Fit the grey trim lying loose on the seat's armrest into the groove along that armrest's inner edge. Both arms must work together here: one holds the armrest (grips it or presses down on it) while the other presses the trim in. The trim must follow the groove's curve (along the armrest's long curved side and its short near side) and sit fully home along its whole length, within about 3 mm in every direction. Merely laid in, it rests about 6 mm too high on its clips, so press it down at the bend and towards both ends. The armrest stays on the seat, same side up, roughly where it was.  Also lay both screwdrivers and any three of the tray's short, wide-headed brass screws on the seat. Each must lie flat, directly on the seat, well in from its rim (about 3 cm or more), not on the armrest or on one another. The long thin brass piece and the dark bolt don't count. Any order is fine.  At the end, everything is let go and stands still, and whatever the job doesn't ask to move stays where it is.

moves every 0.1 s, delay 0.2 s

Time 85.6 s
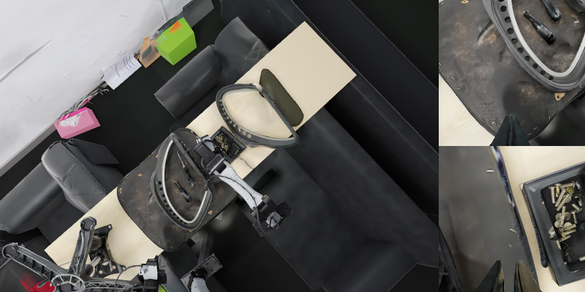C585 R491829268486596525590502543011 L437796158499572569600499503000

R518522521494504505500
R514520515494502503500
R512526513493502502500
R511533514493502502500
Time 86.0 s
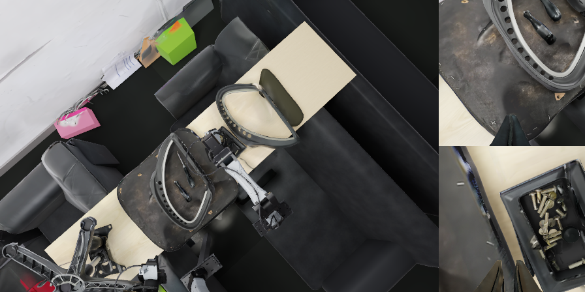C585 R498832275484596524593507537011 L437796158499572569600499503000

R511538514492502503500
R513535511492502502500
R508532506492500501500
R502529501493499500500
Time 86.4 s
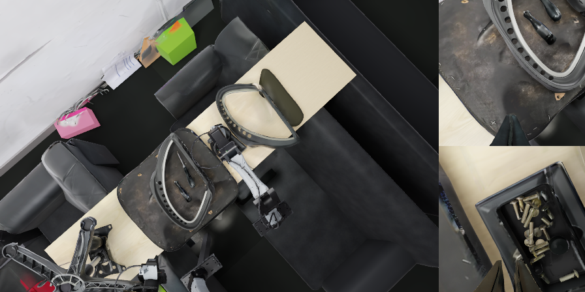C585 R502839280484596521594509532011 L437796158499572569600499503000

R500528499493498500500
R501526500493498500500
R501524500494499501500
R501522500495499501500
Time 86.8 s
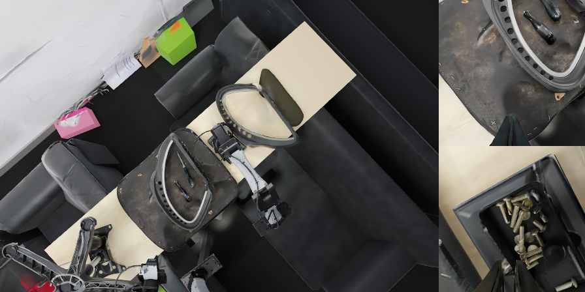C585 R504845282485597517595509530011 L437796158499572569600499503000

R500520500495499501500
R501520499494499501500
R501521499494499501500
R501518500495499501500
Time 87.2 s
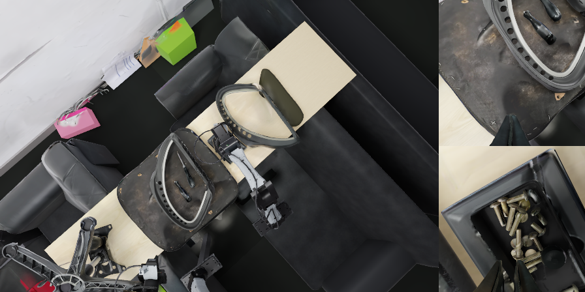C585 R505848282486598515595509529011 L437796158499572569600499503000

R499514499496499501500
R499512499497499502500
R499510499497499502500
R499510499497498502500
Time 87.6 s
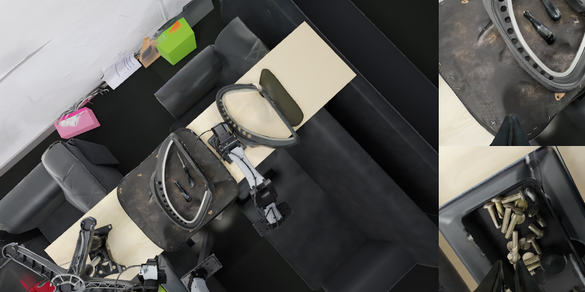C585 R506851282487598513595509529011 L437796158499572569600499503000

R499510498496498502500
R499510499497499502500
R499509499497499501500
R499507498
